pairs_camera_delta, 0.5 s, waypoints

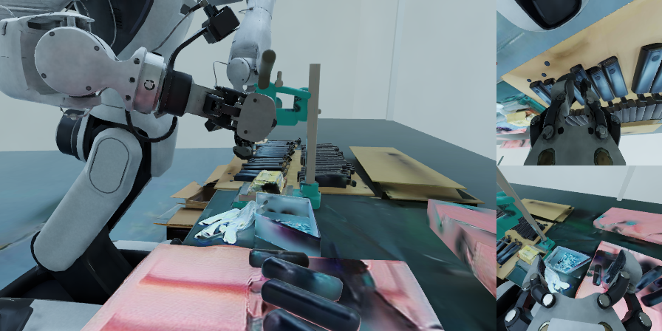R 21 -69 485, 92 21 33, 28 25 -93, 120. L -6 -30 1018, 0 97 25, 50 -21 84, 8. Camera 268, 0 -97 -25

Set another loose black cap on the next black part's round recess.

L: position x=+2 y=+10 z=+4 rotation rx=-0.1 ry=+0.0 rz=+0.0 grip=-8
